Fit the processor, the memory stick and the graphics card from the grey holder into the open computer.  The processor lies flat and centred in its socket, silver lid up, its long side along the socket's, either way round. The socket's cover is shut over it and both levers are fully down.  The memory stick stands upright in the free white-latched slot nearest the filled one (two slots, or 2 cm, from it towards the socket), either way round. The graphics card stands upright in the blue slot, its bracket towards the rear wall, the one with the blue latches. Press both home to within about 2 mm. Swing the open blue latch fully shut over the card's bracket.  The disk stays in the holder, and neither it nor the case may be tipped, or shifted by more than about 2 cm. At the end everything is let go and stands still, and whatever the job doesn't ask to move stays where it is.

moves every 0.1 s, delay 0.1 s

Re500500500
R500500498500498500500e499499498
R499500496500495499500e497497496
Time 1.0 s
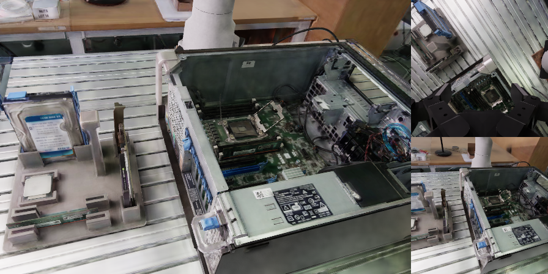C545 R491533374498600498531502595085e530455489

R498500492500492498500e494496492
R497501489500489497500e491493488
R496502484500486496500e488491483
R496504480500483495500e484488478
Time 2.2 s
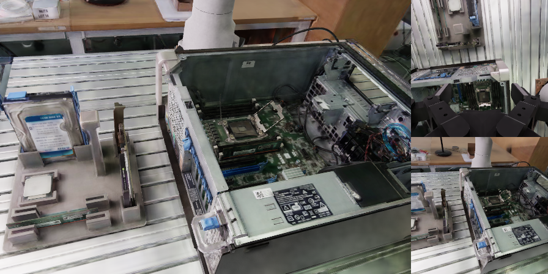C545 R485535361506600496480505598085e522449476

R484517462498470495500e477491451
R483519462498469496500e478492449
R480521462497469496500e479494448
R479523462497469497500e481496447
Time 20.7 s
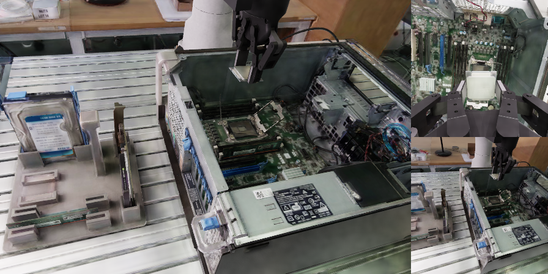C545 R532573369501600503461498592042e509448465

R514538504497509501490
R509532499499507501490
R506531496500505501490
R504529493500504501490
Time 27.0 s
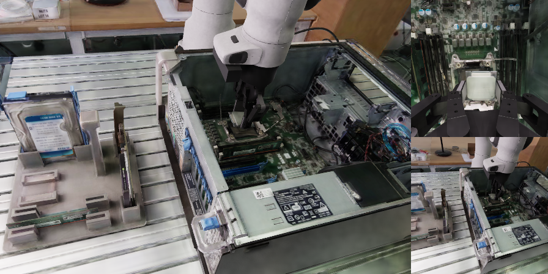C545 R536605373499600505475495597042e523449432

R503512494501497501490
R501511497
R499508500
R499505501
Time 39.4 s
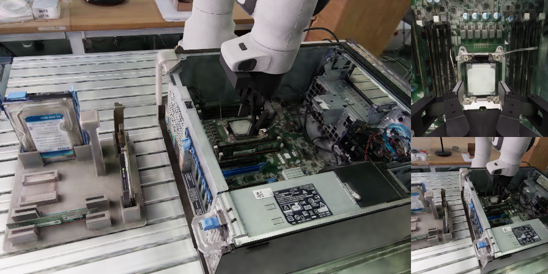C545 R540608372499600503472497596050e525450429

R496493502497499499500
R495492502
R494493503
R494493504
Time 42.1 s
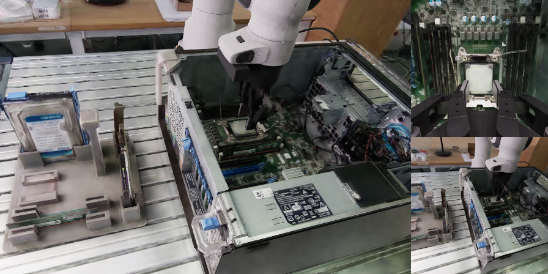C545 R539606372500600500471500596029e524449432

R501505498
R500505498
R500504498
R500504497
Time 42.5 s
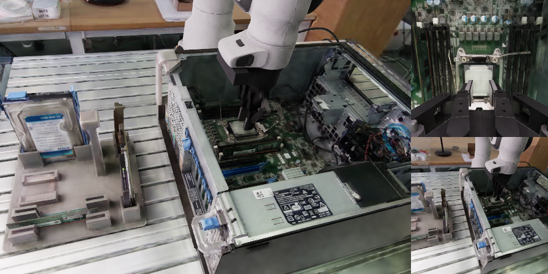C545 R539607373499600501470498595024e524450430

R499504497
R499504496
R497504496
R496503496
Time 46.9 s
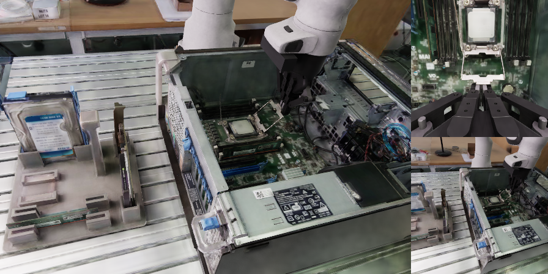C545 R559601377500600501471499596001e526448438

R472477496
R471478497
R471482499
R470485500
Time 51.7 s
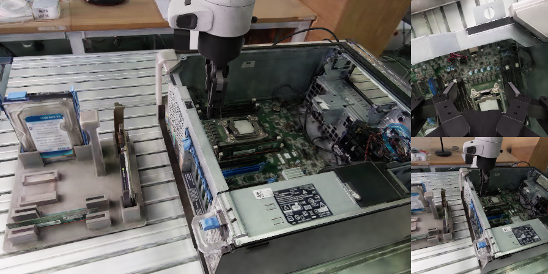C545 R516592366501600500496500600070e514446447

R502509500
R503507500
R504507499
R505507499
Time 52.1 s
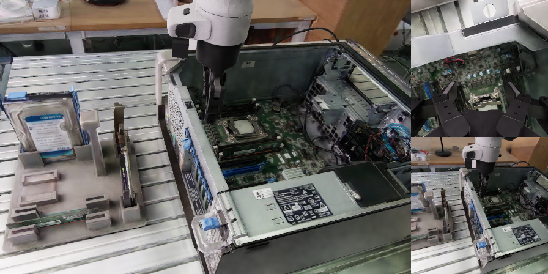C545 R516595366500600501496499600070e515447443

R505508500
R506505500
R506502500
R507500499
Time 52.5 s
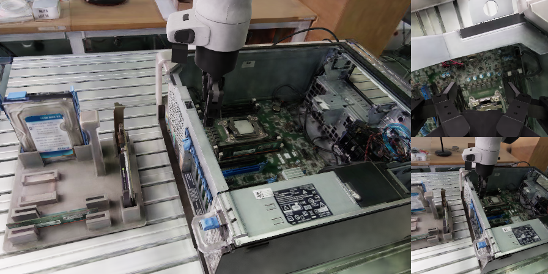C545 R515598366500600501496499600070e516447439

R507498499
R507497499
R507497499
R507498499
R506498499
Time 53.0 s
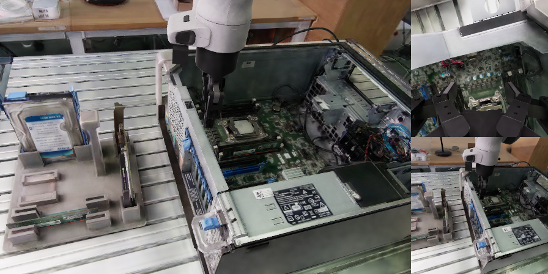C545 R516598366499600501495499600070e516447439

R504498500
R502498501
hold
hold
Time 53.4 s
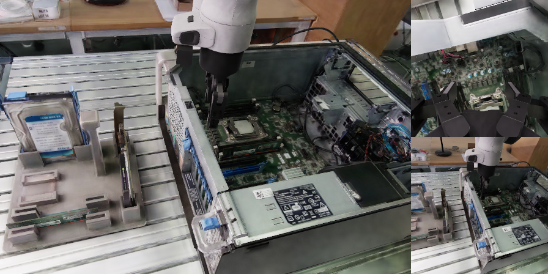C545 R517598366499600500496499600070e516447439

hold
hold
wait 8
R500500502
R500500502
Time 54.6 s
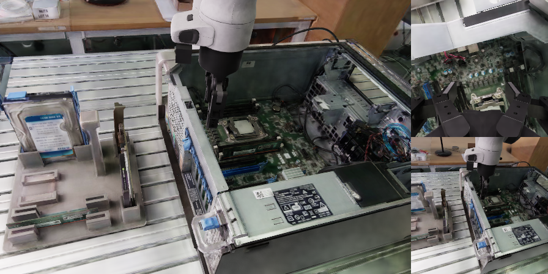C545 R517597365500600500497500600070e516447439

R500501502
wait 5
R505500502
R511500503
R517499505
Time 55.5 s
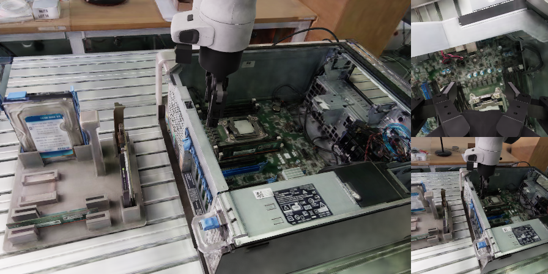C545 R517598366500600500497500600070e516447440

R521499505
R523500505
R523500505
R522504505
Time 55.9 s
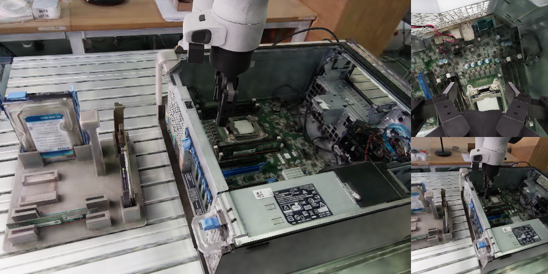C545 R523598367500600500496500600070e517447440

R521506504
R518510504
R517513503
R515515502
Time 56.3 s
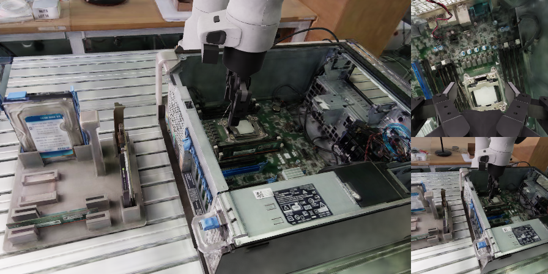C545 R529598369500600501496499600070e518447440

R513518502
R512520501
R511522501
R510522501
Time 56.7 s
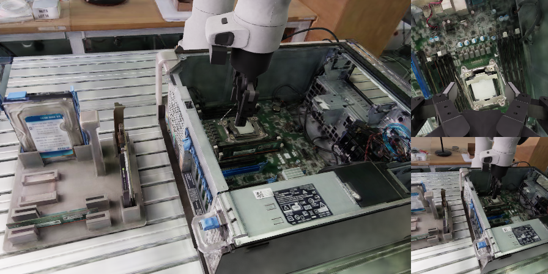C545 R532599370501600500496500600070e519447440

R510522501501499501500
R508522501
R507522500501497501500
R506521500501496501500
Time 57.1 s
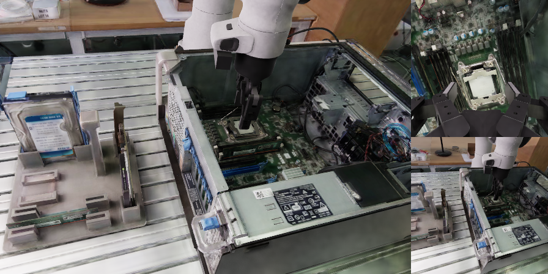C545 R535602371501600500496500600070e521448436

R505521500501495502500
R504520499501494501500
R504520499501494501500
R504520497500493501500
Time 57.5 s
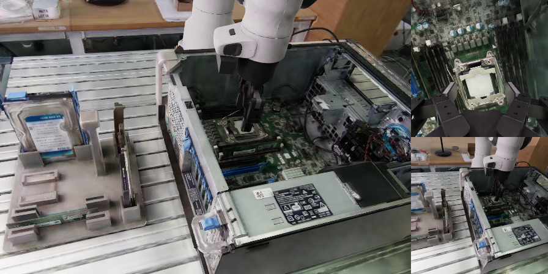C545 R536604372501600500495500600070e522449434

R503520497500493501500
R503520497500494501500
R504520497500494501500
R503517496500495501500
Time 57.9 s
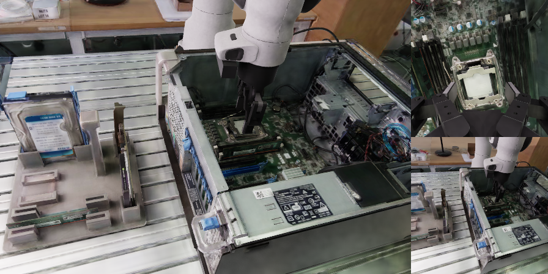C545 R537607373500600500491500600070e524449431

R503515496500495501500
R502513495500496501500
R502512495500497501500
R501512494500497501500
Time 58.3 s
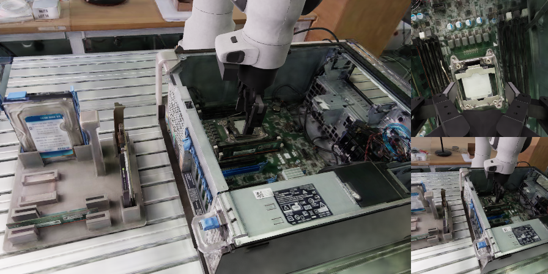C545 R537608373500600500489500599070e524450430

R501512494500497501500
R501512495501497501500
R500511497
R500508498
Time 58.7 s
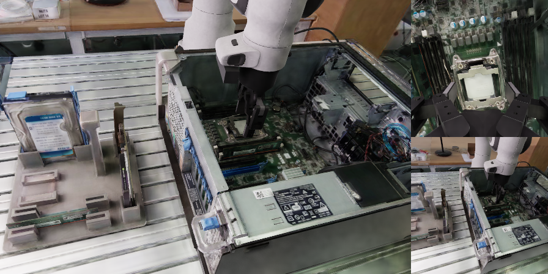C545 R538609372500600500487500599070e525451428

R500504499
R500501498
R500500498
R500499498
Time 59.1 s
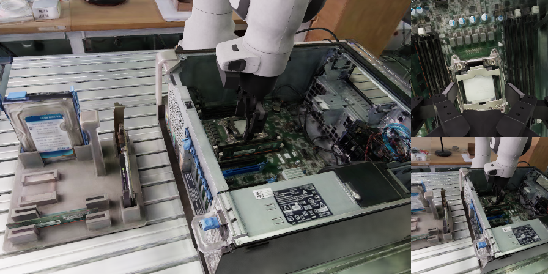C545 R538611372499600501486499599070e526451426

R500499498
R500493499
R499486500
R498466497
R497446495
R496425492
R495410493
R494426500498503499460
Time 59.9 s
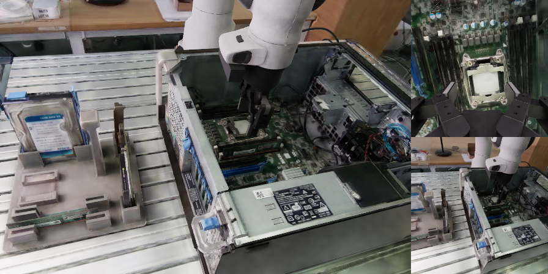C545 R538601368499600503484497599070e522449434

R487427500497503500460
R479430499498503501460
R467431491499502501470
R457430483499501501486
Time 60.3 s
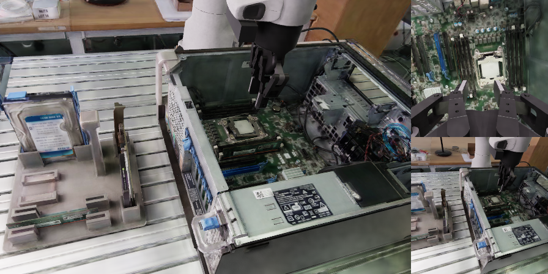C545 R538582365501600501484499599034e515446453

R452441479499500501494
R451453480
R452463483500499502500
R464475492501499503500
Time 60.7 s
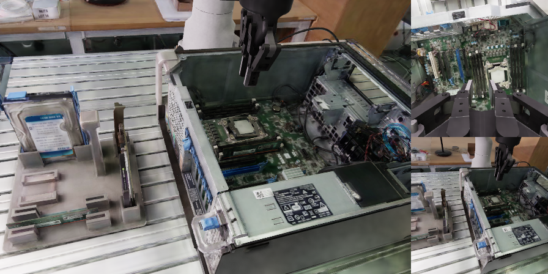C545 R528566356502600499484501599024e512447460

R463482490501499503500
R461487487502499503500
R455489481502498503500
R460492485503499503500
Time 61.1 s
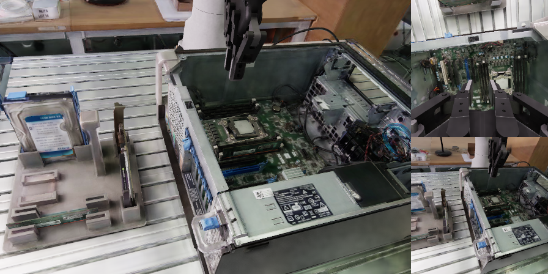C545 R520561350502600498483503598024e511447459

R459495483503499503500
R458498481503499503500
R455498478503499503500
R462498484503500502500
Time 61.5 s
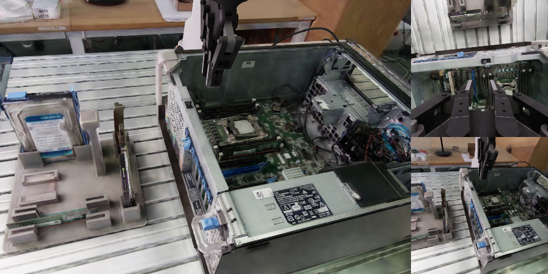C545 R511560342501600498481502598024e512446452

R462497482503500502500
R462497481
R459496478502499500500
R466495484
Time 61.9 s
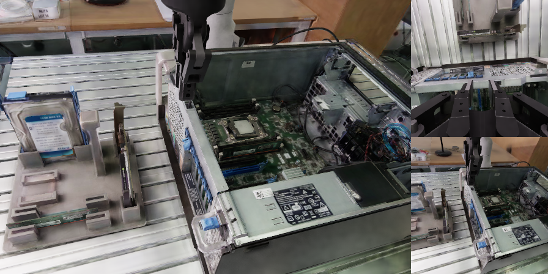C545 R501561334499600498479501598024e513447443

R465496483
R464496481
R461495478502500498500
R468494484
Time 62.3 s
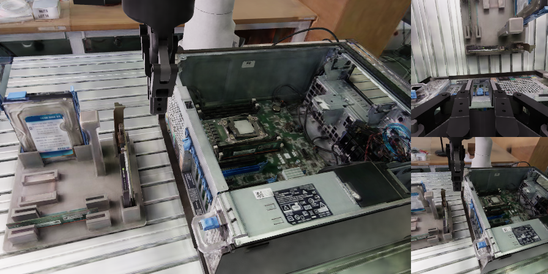C545 R493561327499600498477502597024e513448435

R465497484
R464499483503500499500
R460501481
R467499486
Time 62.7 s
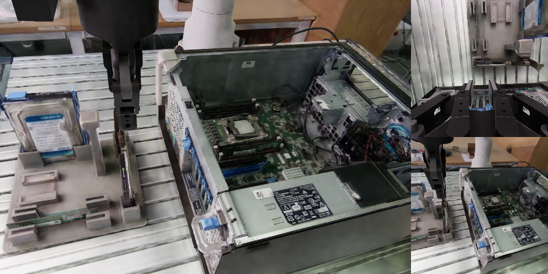C545 R484563319498600498476501597024e514451426

R465506488
R465511490502500498500
R461516490
R467510494
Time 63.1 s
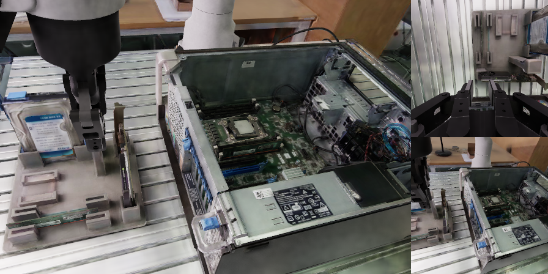C545 R476567314498600500474500597024e514455417

R468515495
R469519496500501499500
R468524496
R473517499499500499500
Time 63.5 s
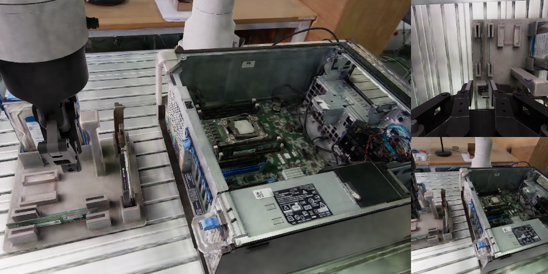C545 R468576311498600501473499596024e513460409

R477521500
R482525500
R486528500
R489521500
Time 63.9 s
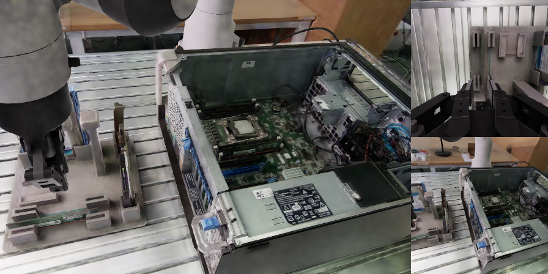C545 R462586310498600501472498596024e511465402

R491519500
R493513499499502498500
R494510499499502497500
R494506500498502497500
